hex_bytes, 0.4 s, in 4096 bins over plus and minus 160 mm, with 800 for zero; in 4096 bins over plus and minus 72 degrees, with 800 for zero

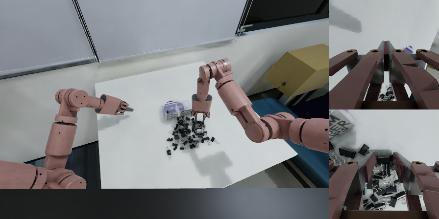R 190 630 475, 14 99 9, 97 -12 -21, 31. L -189 581 510, 46 74 48, 52 -67 53, 0. Base. Camera 658, 0 75 66, 100 1 0

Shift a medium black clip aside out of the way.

8117F68128008008009A1800800800800800800FFF800800800
